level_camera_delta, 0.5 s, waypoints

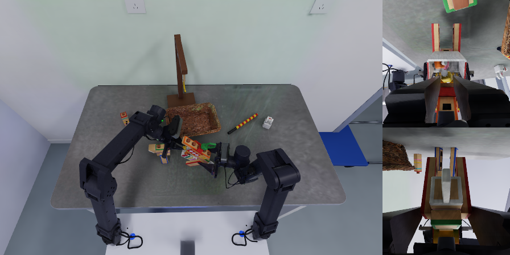R 52 845 402, -98 3 21, -21 5 -98, 63. L -35 771 415, 71 70 -10, 20 -6 98, 16. Camera 955, 1 83 56, 100 -1 0

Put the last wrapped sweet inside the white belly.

R500500500500500500459 L509509499499501499484
